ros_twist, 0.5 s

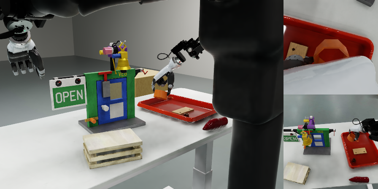R 530 -185 82, -8 26 -96, 95 32 1, 61, tips -28 94 193, -34 179 213, -42 112 160, -63 117 152, -84 123 145. L 499 380 237, -5 -50 -86, 100 -10 0, 19, tips 23 122 188, 24 179 198, 32 129 148, 54 134 141, 75 138 136. Camera -334 658 391, 74 -62 -25, -64 -77 0

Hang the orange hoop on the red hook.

right_twist: {linear: {x: -0.062, y: 0.058, z: 0.043}, angular: {x: 0.87, y: 0.49, z: -0.67}}
right_gripper: {position: 0.016}
right_thumb: {thumb_x: 0.000, thumb_y: 0.000, thumb_z: 0.000}
right_index: {index_x: 0.000, index_y: 0.000, index_z: 0.000}
right_middle: {middle_x: 0.000, middle_y: 0.000, middle_z: 0.000}
right_ring: {ring_x: 0.000, ring_y: 0.000, ring_z: 0.000}
right_little: {little_x: 0.000, little_y: 0.000, little_z: 0.000}
left_twist: {linear: {x: -0.064, y: 0.044, z: 0.032}, angular: {x: 0.00, y: 0.00, z: 0.00}}
left_gripper: {position: 0.025}
left_thumb: {thumb_x: 0.000, thumb_y: 0.000, thumb_z: 0.000}
left_index: {index_x: 0.000, index_y: 0.000, index_z: 0.000}
left_middle: {middle_x: 0.000, middle_y: 0.000, middle_z: 0.000}
left_ring: {ring_x: 0.000, ring_y: 0.000, ring_z: 0.000}
left_little: {little_x: 0.000, little_y: 0.000, little_z: 0.000}
